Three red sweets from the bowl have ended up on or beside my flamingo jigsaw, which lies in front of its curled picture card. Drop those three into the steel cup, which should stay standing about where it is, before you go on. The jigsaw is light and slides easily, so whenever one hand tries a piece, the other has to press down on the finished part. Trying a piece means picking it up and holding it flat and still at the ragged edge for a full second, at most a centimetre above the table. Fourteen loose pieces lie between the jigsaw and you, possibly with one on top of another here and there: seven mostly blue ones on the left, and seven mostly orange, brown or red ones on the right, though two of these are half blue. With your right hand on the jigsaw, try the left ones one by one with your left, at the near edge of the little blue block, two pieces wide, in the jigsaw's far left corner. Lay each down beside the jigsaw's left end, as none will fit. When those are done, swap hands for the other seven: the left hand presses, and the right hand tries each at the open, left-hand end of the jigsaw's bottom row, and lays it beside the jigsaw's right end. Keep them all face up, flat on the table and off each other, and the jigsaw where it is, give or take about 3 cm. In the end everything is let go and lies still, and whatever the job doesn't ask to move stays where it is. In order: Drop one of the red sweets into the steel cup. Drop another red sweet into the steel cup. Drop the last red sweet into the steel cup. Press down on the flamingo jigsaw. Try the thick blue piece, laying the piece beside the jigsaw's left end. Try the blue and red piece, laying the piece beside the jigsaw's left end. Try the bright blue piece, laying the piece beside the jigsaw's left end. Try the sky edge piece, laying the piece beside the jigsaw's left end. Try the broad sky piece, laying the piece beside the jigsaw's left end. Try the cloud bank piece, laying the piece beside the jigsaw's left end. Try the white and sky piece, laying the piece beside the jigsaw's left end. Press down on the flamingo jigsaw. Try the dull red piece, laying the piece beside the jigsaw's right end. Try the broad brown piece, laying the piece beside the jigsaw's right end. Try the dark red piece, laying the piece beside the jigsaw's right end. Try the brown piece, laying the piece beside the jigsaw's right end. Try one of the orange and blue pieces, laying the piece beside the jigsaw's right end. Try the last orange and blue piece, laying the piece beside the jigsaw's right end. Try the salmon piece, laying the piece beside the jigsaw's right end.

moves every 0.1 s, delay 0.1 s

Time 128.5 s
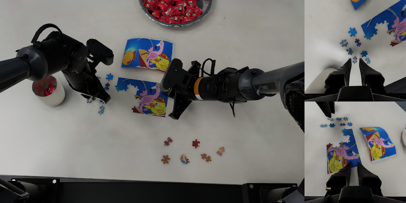C569 R510672325450580534536484592021 L460670321509599494583489446014

R494470516527482475513 L538496523476450476486
R495471508523481473509 L542496524471448476492
R495475493515478472500 L538495520471455480500
R494479485510478475500 L533494516472463483500
R491482486504482484500 L522494508482478489500
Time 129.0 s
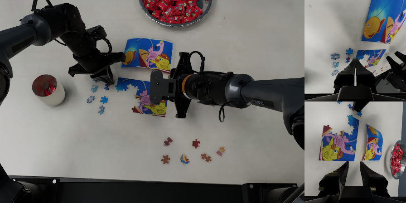C569 R514668324478588543494455589033 L474671331546587480589457518000

R489486473497478485500 L514493504489488493500
R487488461493474483500 L509493502493494496500
R486492444486465481500 L506493501496497497500
R486495434481462482500 L504494500497498498500
R487496437480465488500 L504494499
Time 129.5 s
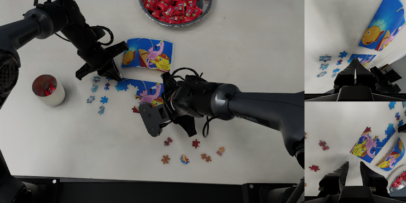C569 R515669303497598518448483584033 L477671332553582478583455533000

R488497444481470493500 L504494499
R488496465488480498500 L503494500
R487496482494488501500 L503495500
R487496497499495504500 L502497500
R487496504502498505500
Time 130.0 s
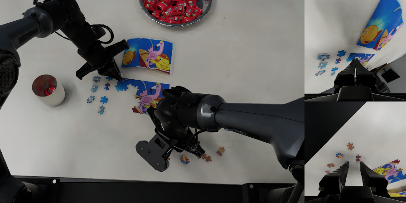C569 R515669286507600497427507568033 L478670332554581477583455534000

R487496507503499506500
R487495508503499506500
R487495508503499506500
R487495508504500506500
R488496508503500505500
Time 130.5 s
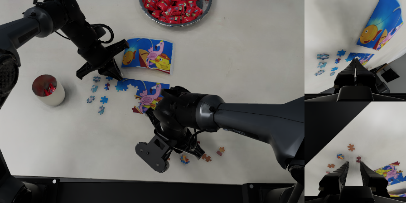C569 R514669285506600496426507567033 L478669332554581477583455534000

R491497507503500504500
R494497505502500503500
R497498503
R499498501
hold
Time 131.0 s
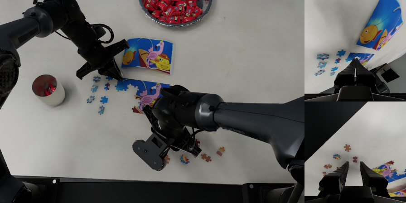C569 R512668287503600498426503567033 L478669332554581477583455534000

hold
R499501500 L500501499
R500502500
R500510499 L499505499
R501517498 L499508498
R502523497 L499512498
R504527495 L498516498
R505522495 L498517499
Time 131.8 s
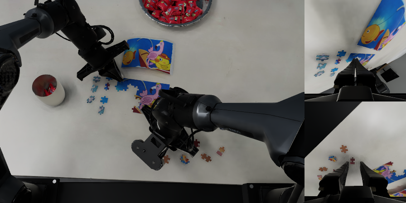C569 R511672288500600500426500567033 L478671332554581476583455534000

R505517495 L498516500
R505511495 L499511501
R505508495 L499508501
R505507494 L498508500
R505507494 L498507500
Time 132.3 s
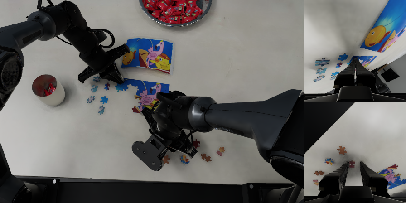C569 R510675288500600500426500567033 L478674332554580476582455534000

R505507494 L498507499
R505507495 L498507499
R505505496 L499507499
R505505496 L498506500
R505506495 L498506500
R504506495 L498506500
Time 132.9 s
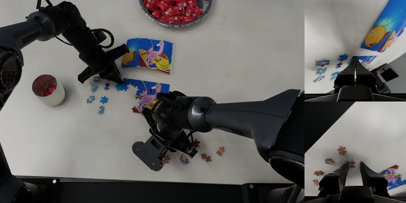C569 R511675288500600500426500567033 L478674332555580476582454534000

R504506495 L498505500
R505506496 L498505500
R505505496 L498506500
R504505496 L498506500
R504505496 L498505500
R505505496 L498505500
R505505496 L498506500
R504503496499500498467 L498506500
R504501496499500498467 L498505500
R504498497499500499482 L498506500
R503495498499500499488 L498505500
R502484499500501499488 L498505500
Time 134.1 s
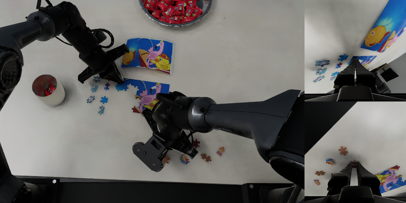C569 R511675288501600500426501567013 L478674332555580476582454534000

R500474499500502499488 L498506500
R490472508500512500490 L498506500
R479476518500521500490 L498505500
R463484532501537501490 L498505500
R455492542500550500490 L498506500
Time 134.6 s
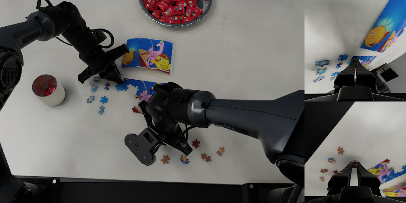C569 R504668292500600499440501580013 L478674332555580476582454534000

R453496547500557499490 L498506500
R454497547499558498490 L498505500
R465499537499546498490 L498505500
R477502527500534498490 L498505500
R490509516500519498490 L498506500
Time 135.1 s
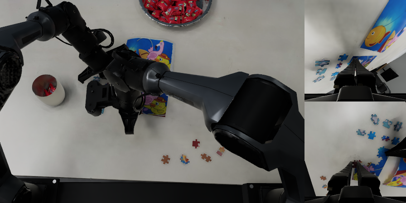C569 R485670307500600498506502600013 L478674332555580476582454534000

R498514509500510498490 L498505500
R502512506501504499490 L498505500
R501508507 L498506500
R501502507 L498505500
R501500506 L498505500
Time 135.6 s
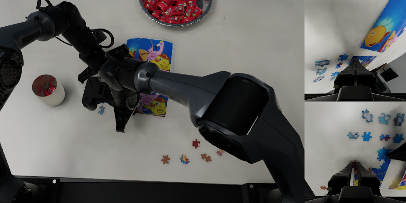C569 R484675308502600497513503599013 L478674332555580476582454534000

R502498506 L498505500
R502498506 L498506500
R502498506 L498506500
R502498506 L498505500
R502498505 L498505500
R502499505 L498506500
R501499503 L498506500
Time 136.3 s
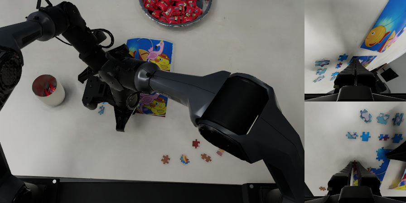C569 R484675309502600498514502599013 L478674332555580476582454534000

R501499502 L498505500
L498505500
L498506500
L498506500
L498505500
L498505500
L498506500
L498506500
L498505500
L498505500
L498505500
L498506500
L498506500
L498505500
R500498499 L498505500
R500496500 L498506500
R506493503 L498505500
R511489506 L498505500
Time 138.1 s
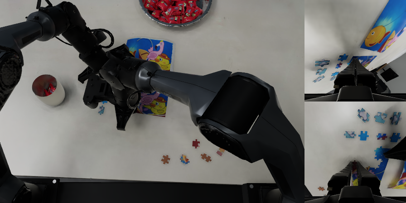C569 R485675310502600499514501599013 L478674332555580476582454534000

R529489516 L498506500
R546492523 L498505500
R562495531 L498505500
R569497537 L498506500
R560500534 L498505500
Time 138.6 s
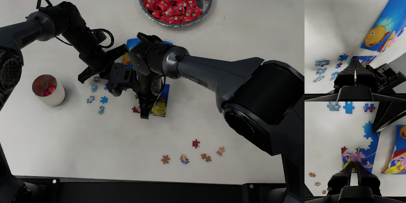C569 R503672317503600497516502599013 L478674332555580476582454534000

R550502529 L498505500
R529509518 L498506500
R514514510 L498506500
R503513504 L498506500
R499512501 L498505500
